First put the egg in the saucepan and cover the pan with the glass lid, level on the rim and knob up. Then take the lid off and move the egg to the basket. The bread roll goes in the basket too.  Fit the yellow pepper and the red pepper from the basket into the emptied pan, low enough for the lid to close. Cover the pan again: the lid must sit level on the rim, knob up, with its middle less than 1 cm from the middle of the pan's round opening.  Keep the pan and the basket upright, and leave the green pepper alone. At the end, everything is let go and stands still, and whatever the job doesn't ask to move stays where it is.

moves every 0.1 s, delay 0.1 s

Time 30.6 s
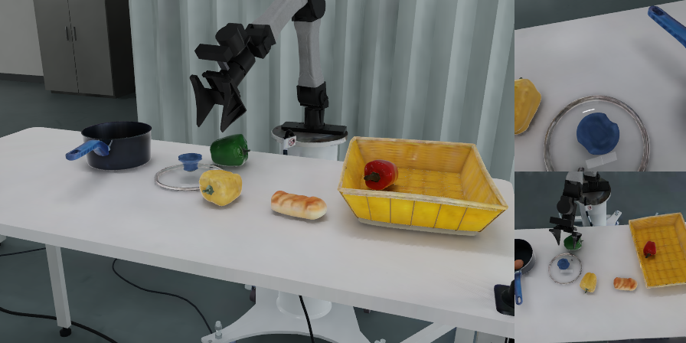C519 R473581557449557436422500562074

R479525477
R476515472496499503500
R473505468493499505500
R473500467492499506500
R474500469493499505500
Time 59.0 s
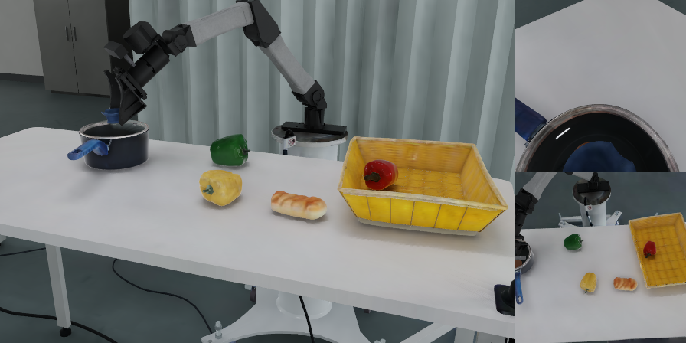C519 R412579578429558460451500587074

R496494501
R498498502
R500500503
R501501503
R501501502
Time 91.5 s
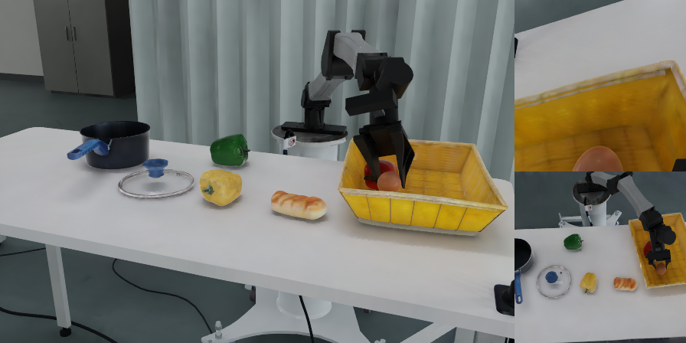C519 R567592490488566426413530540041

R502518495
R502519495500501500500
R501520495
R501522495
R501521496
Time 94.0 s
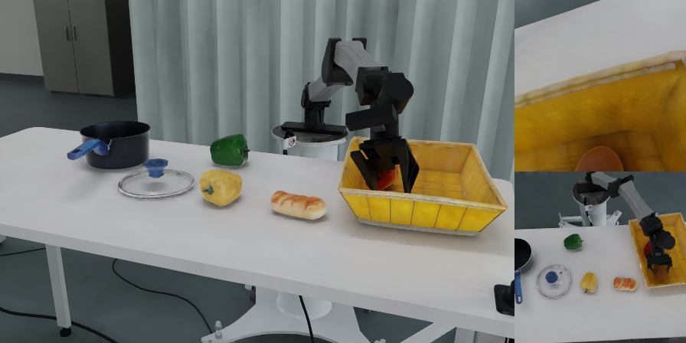C519 R567598487488565425414530540057

R499492513503495501500
R499483520504491502500
R500471525504487503500
R501456531504481503500
R500444531503477503500
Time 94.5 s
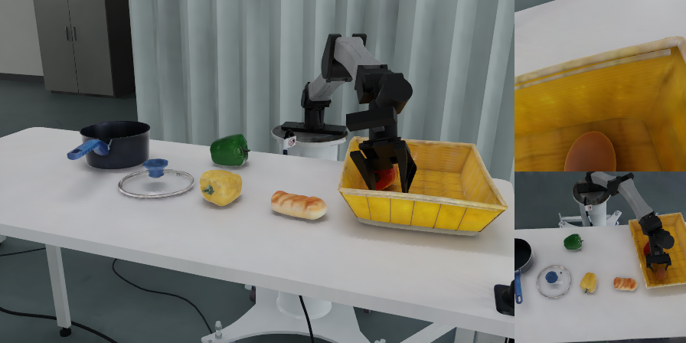C519 R567599492490569428411526538056

R494436528500473504500
R488435524498471504500
R482442520496470504518
R480449516495469505518
R480452511492468505508
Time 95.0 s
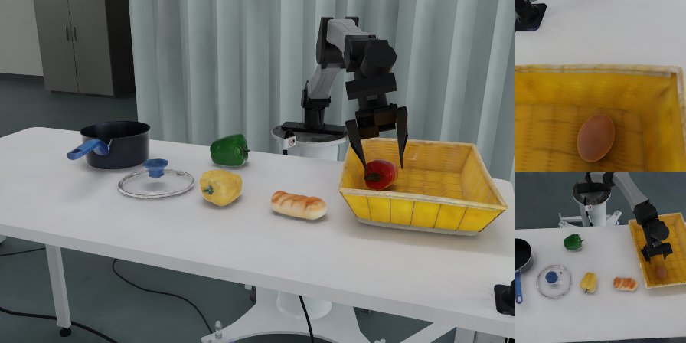C519 R563585499507571430403522513071

R480449507489467505500
R478454506487467505500
R474459506486467505500
R469473508486468505500
R465479508485468506500
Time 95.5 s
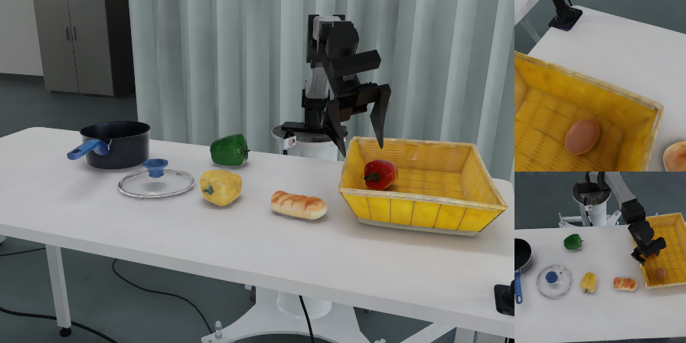C519 R552575499526566429404517480074

R463487508484470506500
R464493509483472506500
R472496508485476505500
R473491506482476505500
R471483501477476505500
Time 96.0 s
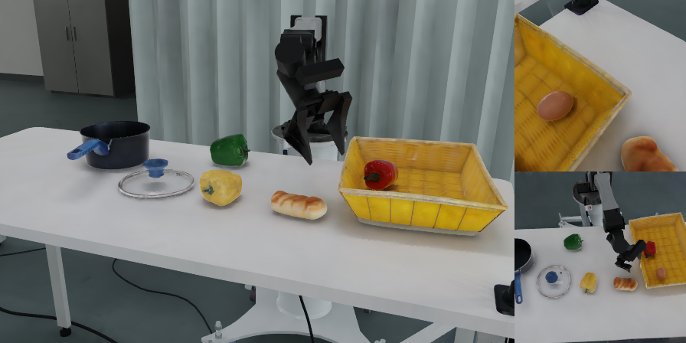C519 R536580502542561433412511455074

R476486501479479504500
R471494504479478505500
R472496504478478505500
R480496502480480504500
R483504503482481504500
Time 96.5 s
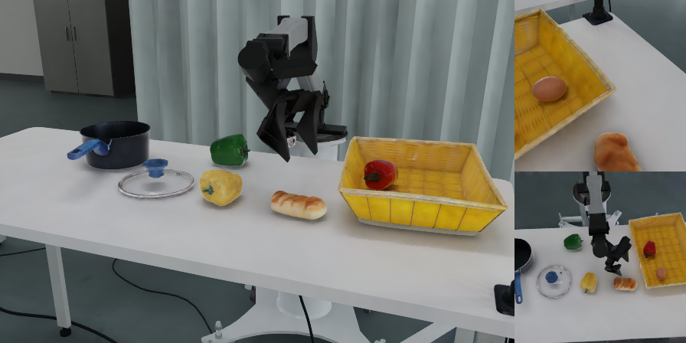C519 R523579503554550432423497436074

R487510504484482503500
R489513504485483502500
R490512505488486502500
R491509505489488501500
R493507506490489501500
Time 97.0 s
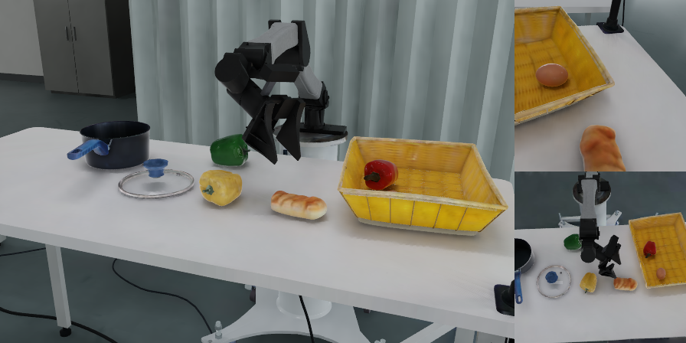C519 R517582504562543434434484427074

R495505505491489500500
R495503505491490500500
R494502505491491500500
R493499506491492500500
R494497504492493500500
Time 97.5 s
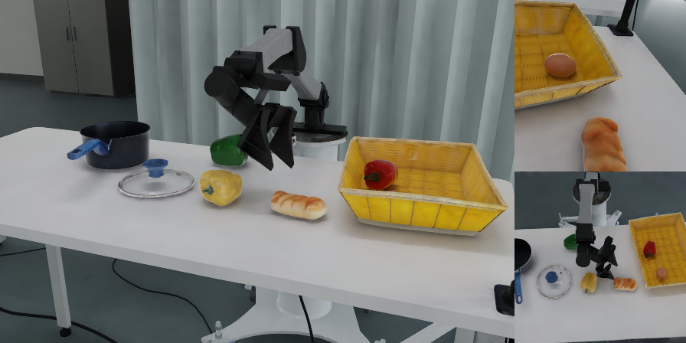C519 R515586506568539438441479422074

R496496503493494500500
R498495502494495500500
R500495502495496499500
R500494501496497499500
R499495501496498499500
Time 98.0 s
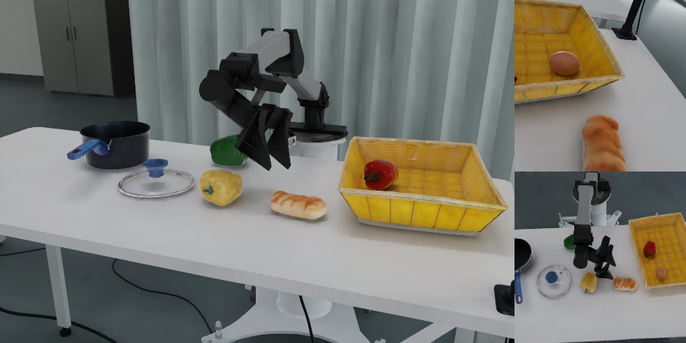C519 R514586506570537439444476421074

R499496501497498499500
R498497501
R499498501
hold
hold
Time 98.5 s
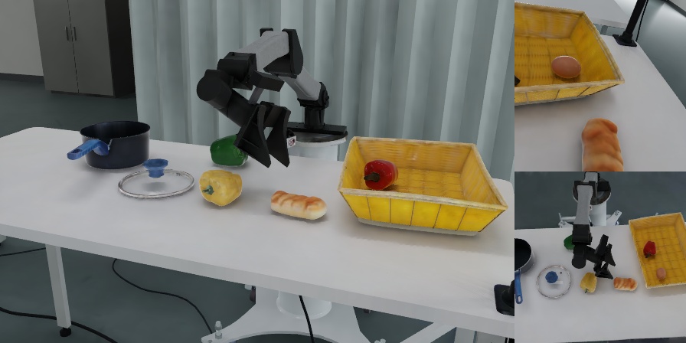C519 R513585507572534439445474421074

hold
R506504495500502501500
R512508490500503501500
R518515482500504502500
R521510475498506503500
R521504468495504505500
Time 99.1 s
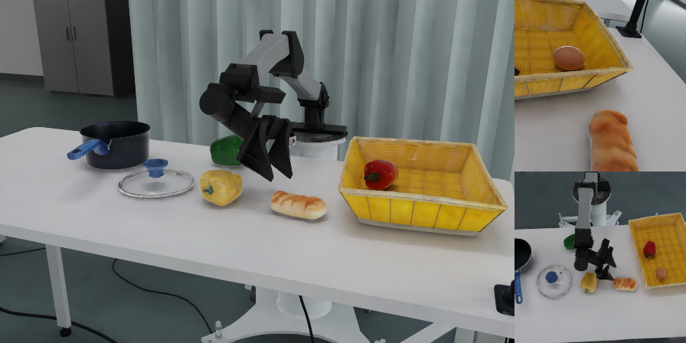C519 R516593506572535440444478420074

R518504470496504505500
R509499475496504504500
R504506478498503503500
R503511481499503503500
R503513483500502502500
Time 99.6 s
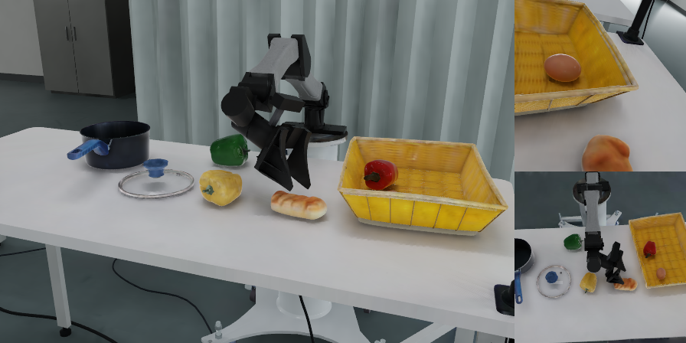C519 R524595498571534439445473421074

R504512487501502502500
R506509488
R508507490
R508507491
R506507490
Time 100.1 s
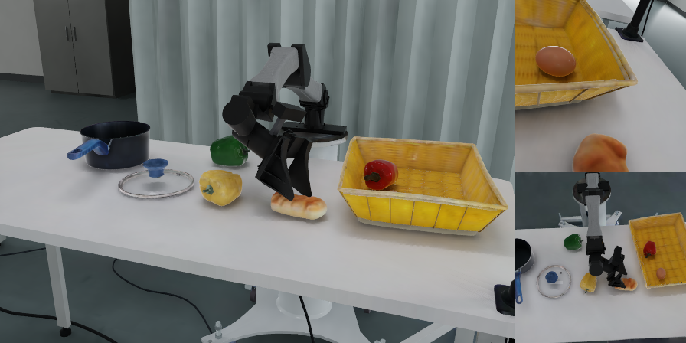C519 R525598495572534439446472421074

R506509491502502501500
R504507491
R503505493502502501500
R503504497503502501500
R503504498503503501500
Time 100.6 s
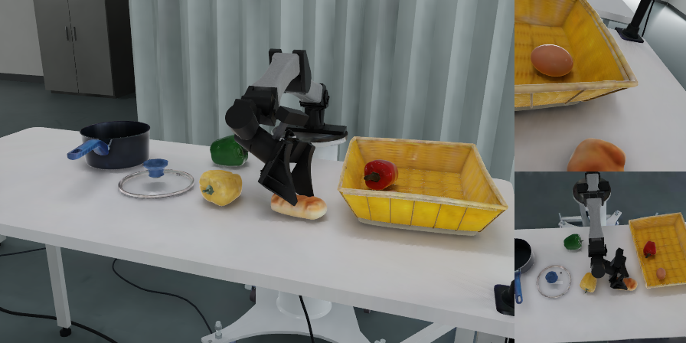C519 R526599492572533439447470421074

R503505499503502501500
R503505499503503501500
R503505499503502501500
R502504500
R501502500
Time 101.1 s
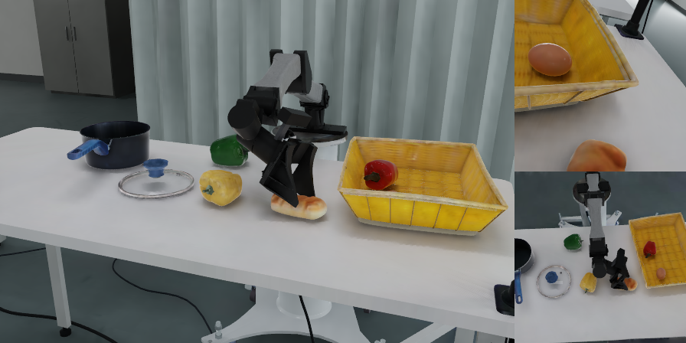C519 R526600492571535439446471421074

hold
hold
hold
hold
R499500501500500499494
R499500501500500499494
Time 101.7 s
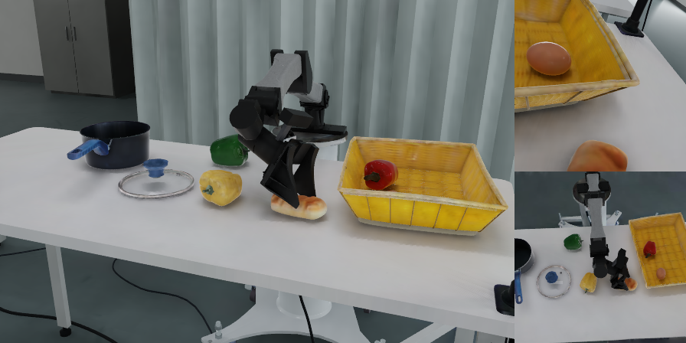C519 R527601492570536438445472421072

R500500501500500499488
R500498500499500500488
R500497499499500500488
R500496500499500500488
R500495500499500500494
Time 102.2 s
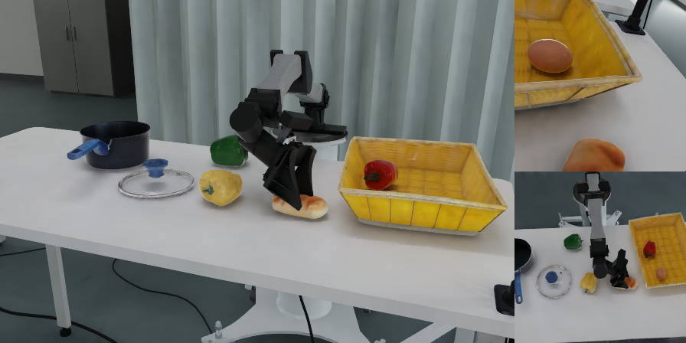C519 R527602492570536439445473421049

R500495500499500500488
R500495500499500500494
R500495500499500500494
R496490501499501500494
R493485503500502500504
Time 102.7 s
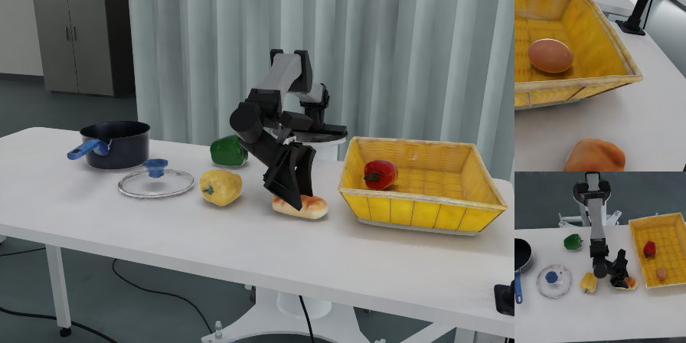C519 R527602492570536439445473421048

R491476505
R488467506500503501500
R486459507499504501500
R485453507498505502500
R488460505497504502500
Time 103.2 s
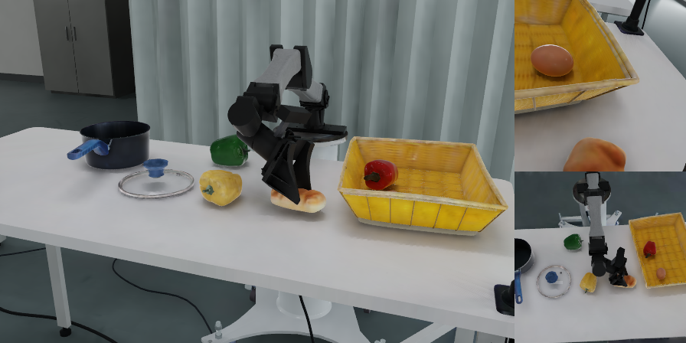C519 R526598494569537438443475421048

R491472502498503502500
R494486501
R494494500
R495495500
R495494500
